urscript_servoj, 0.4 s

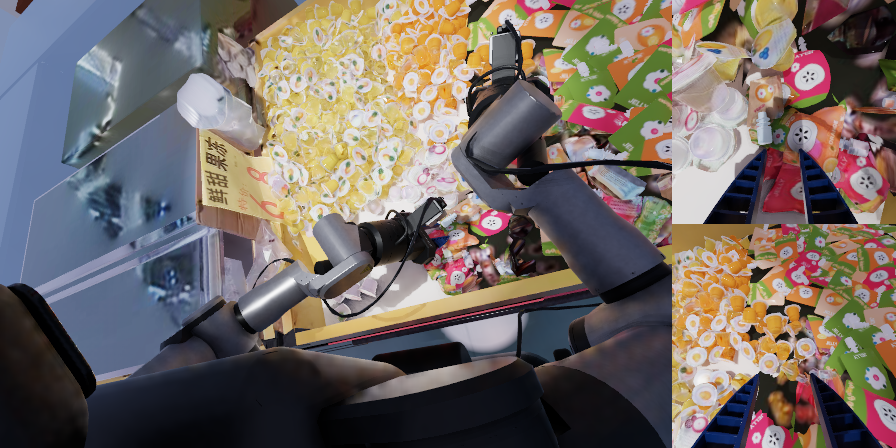R joints -13 -34 10 -99 175 -58 134, 496 -364 213, 70 -22 -68, -33 -94 -4, 51. L joints -41 8 -64 -68 -146 -46 -83, 310 -144 75, 17 -48 -86, -94 -34 0, 31. Camera 75 -272 853, 37 41 -84, -17 -86 -49
servoj([-0.2231, -0.5887, 0.1705, -1.7354, 3.0497, -1.0166, 2.3394]) # right
rq_move(128) # right
servoj([-0.7079, 0.1327, -1.1235, -1.1836, -2.5482, -0.8097, -1.4547]) # left
rq_move(176) # left

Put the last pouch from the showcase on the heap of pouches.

rq_move(125) # right
servoj([-0.7001, 0.3243, -1.0672, -1.6609, -2.5611, -1.0944, -1.5940]) # left
rq_move(177) # left
